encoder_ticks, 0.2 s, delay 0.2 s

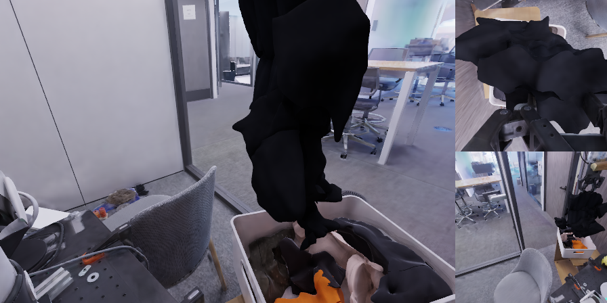R joints -7 -22 -5 -115 -4 93 14, 425 -107 639, -1 0 -100, 44 90 0, 55. Camera 96 -289 545, 65 63 -42, 68 -73 -3
1971,1797,1994,744,2005,3104,2212,55

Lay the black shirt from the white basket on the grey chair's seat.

2034,1813,2087,746,2040,3119,2316,15
